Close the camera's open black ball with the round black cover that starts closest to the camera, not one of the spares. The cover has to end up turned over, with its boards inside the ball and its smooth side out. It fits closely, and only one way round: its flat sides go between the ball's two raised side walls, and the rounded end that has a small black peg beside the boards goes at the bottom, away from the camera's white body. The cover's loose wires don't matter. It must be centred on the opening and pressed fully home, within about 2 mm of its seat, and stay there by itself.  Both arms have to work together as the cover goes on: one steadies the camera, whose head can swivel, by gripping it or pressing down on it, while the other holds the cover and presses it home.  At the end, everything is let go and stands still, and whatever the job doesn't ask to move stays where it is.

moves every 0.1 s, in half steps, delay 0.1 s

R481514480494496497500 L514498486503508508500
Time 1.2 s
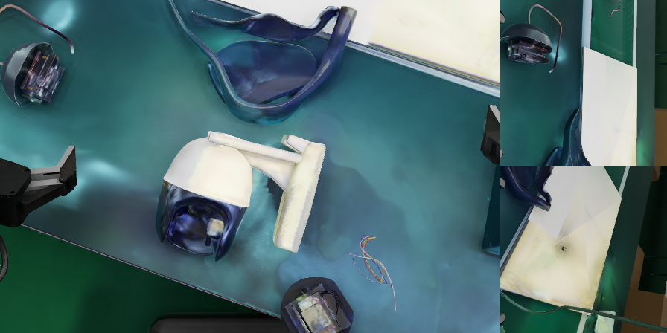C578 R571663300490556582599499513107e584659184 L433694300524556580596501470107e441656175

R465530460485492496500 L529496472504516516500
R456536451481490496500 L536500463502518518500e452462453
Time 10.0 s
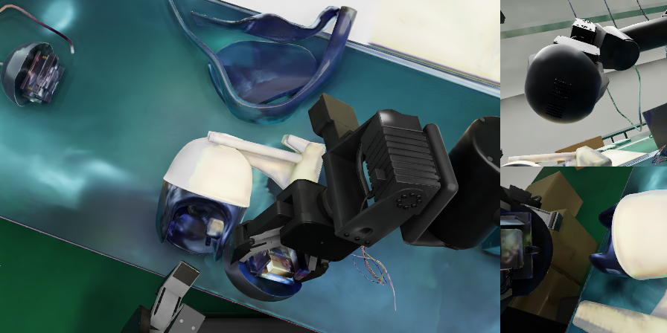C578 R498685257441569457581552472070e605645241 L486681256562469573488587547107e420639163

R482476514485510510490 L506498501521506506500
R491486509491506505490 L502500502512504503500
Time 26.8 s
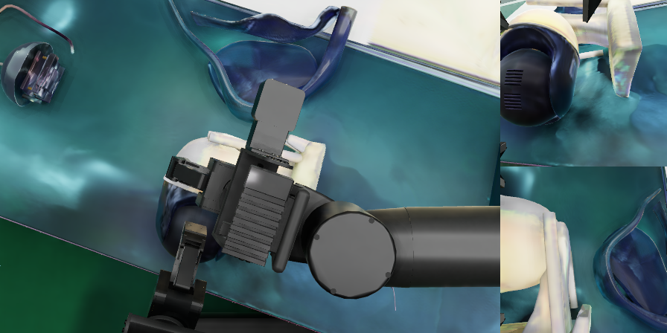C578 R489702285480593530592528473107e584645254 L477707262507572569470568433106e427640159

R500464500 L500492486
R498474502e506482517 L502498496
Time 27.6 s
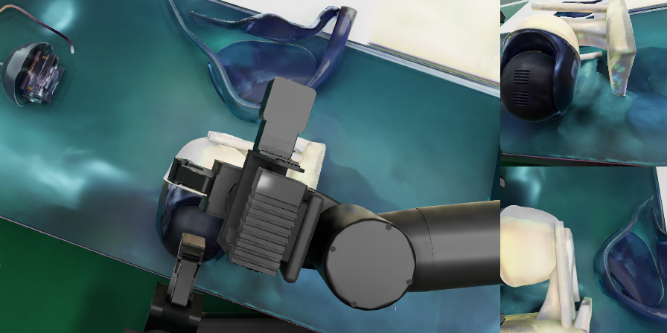C578 R490697283480593530592528473107e586641257 L477706261507572570470568433107e426639158

R497490506e500486514
R495490507
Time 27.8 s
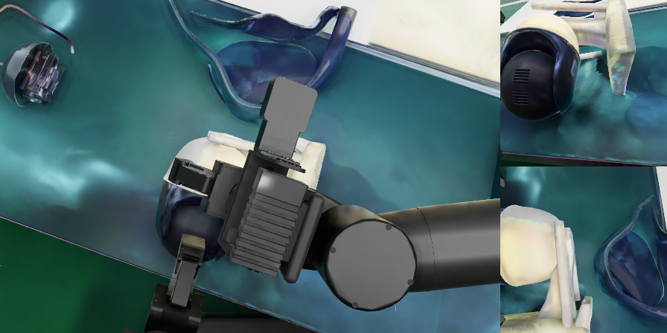C578 R491697284480593530592528473107e586641258 L477706261507571570470568433107e426639158

R494492503
R494492503
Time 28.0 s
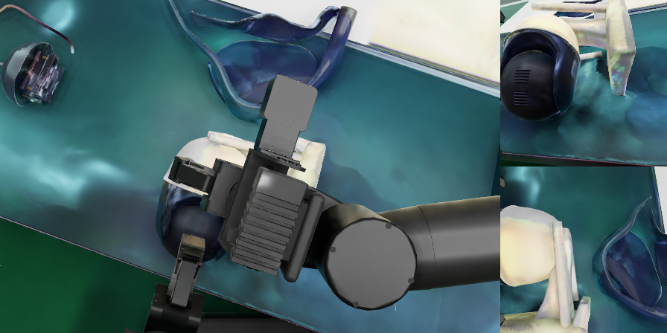C578 R491697284480593530592529473107e586640258 L477706261507571570470568433107e426639158

R496494502
R496496502
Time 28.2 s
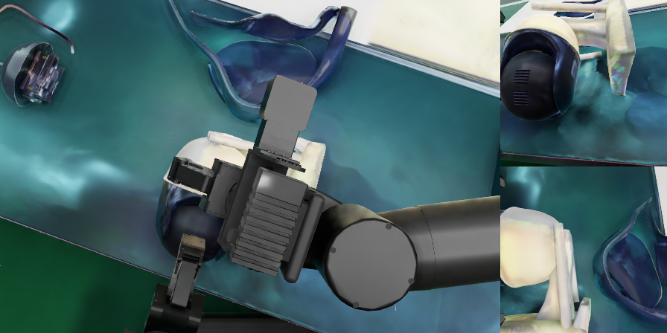C578 R490696284479593531592529474107e586640258 L477706261507571570470568433107e426639158

hold
hold
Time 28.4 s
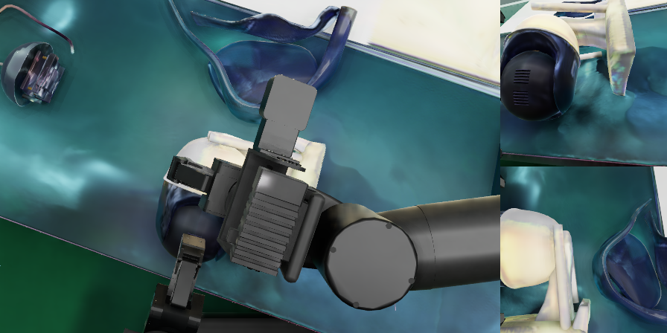C578 R490696284479593531592529474107e586640258 L477706261507571570470568433107e426639157

hold
hold
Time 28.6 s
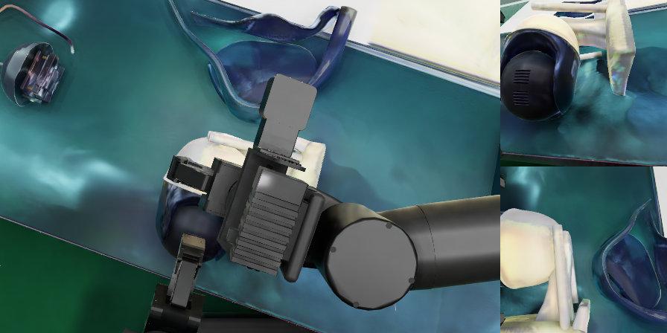C578 R490696284479593531592529474107e586640258 L477706261507571570470568433107e426639157

hold
hold
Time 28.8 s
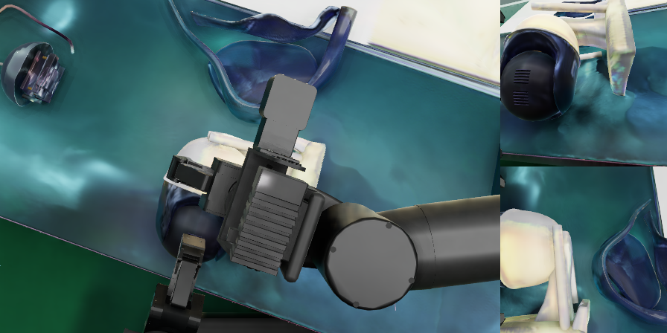C578 R490696284479593531592529474107e586640258 L477706261507571570470568433107e426639157

hold
hold
